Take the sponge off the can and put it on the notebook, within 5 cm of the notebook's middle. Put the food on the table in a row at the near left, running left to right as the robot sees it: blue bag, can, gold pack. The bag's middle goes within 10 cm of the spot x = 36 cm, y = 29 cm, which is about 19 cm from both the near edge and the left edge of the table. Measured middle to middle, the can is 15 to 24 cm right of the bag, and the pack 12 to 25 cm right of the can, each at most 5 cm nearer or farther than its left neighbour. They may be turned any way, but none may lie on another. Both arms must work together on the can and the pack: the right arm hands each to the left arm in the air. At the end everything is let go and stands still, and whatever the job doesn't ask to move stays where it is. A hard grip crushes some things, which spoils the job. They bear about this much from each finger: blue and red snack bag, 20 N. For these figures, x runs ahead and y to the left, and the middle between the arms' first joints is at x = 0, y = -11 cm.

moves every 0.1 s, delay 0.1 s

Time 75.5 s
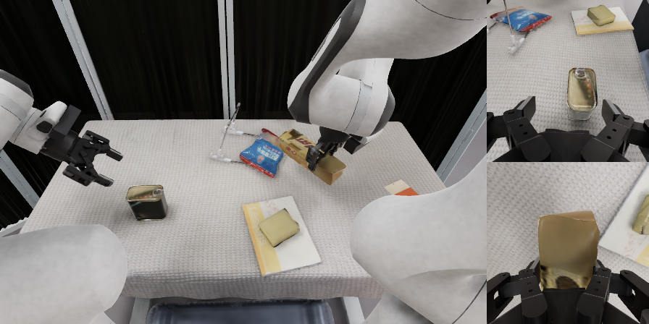C543 R546639395488599512427499432054e555500304 L421629382571570504504502400080e422502307

R435478504500452501490 L593478501497501515500
R426482501500454502490 L592484503498500515500
R419484498500455502490 L588485506499499514500
R414489493499462502490 L575486506500498512500
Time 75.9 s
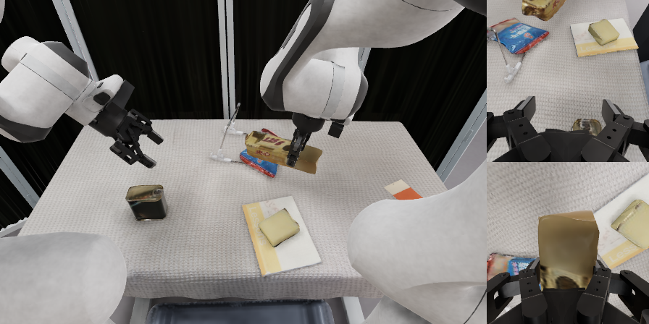C543 R528633395485599507464501407054e550500301 L449621387562579500500499400080e431499295

R411493489499468502490 L562486506501497510500
R419496488498476502490 L536489502501497507500
R428497488498481502490 L515491500501497504500
R453497493498489502490 L500493498501497503500
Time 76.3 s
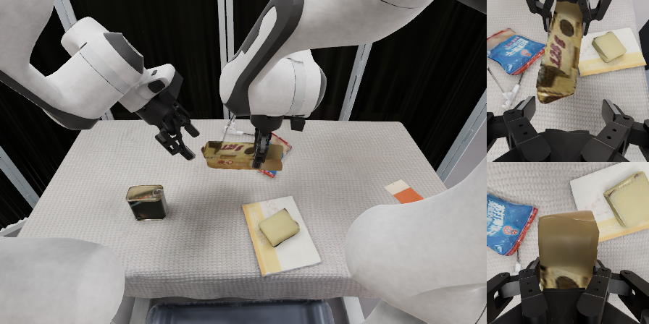C543 R503632391484599502495502400054e549500303 L469619389555584499500499400080e435498293

R473497498498494502490 L494495497501496502500
R489497502498497501490 L494495497501497502500
R496497503 L494495496501497502500
R498497503 L496495495501497502500
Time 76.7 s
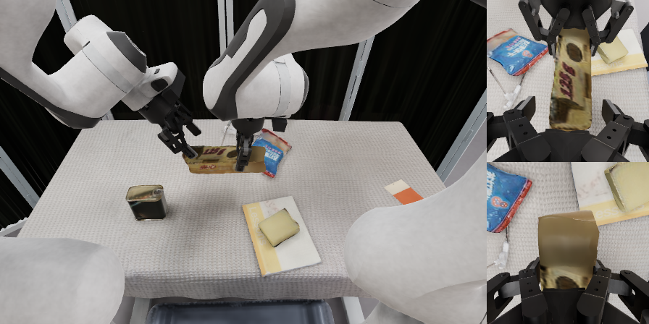C543 R495632390483598501502501400054e550501306 L470619390554584500501499400080e435498292

R498497502 L497496494
R499497502 L498498494
R499498501 L499500495
L500501497
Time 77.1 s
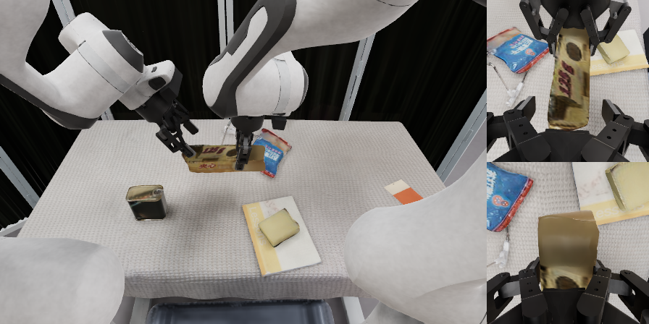C543 R494631390483598500503500400054e550501307 L469617390554584502504500400080e435498290

L500502499
L500502501
L499502501
L499502502
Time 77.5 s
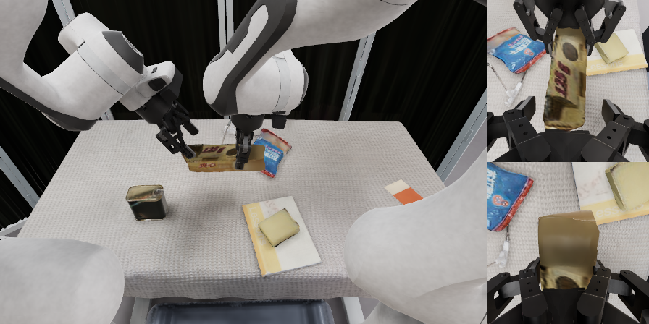C543 R494631390482598499503499400054e551501307 L469617388553585502504500400080e435498289

L499501502
L500501502
L500501502
L501501502
